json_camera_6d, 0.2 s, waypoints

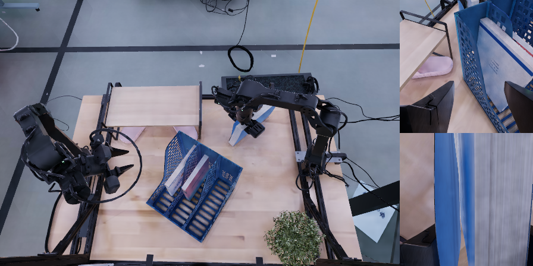R 172 -28 991, 12 39 91, 64 67 -37, 44. L -224 83 763, 74 -9 66, 44 82 -38, 43. Camera 1041, -3 -42 -91
{"right": {"position": [0.172, -0.028, 0.991], "rotation": [0.757, -0.631, 0.171, 0.643, 0.673, -0.366], "gripper": 0.044}, "left": {"position": [-0.224, 0.083, 0.763], "rotation": [0.506, -0.571, -0.647, 0.440, 0.816, -0.376], "gripper": 0.043}}

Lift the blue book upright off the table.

{"right": {"position": [0.175, -0.028, 0.994], "rotation": [0.780, -0.611, 0.136, 0.607, 0.684, -0.405], "gripper": 0.000}, "left": {"position": [-0.224, 0.082, 0.763], "rotation": [0.506, -0.571, -0.647, 0.440, 0.816, -0.376], "gripper": 0.044}}
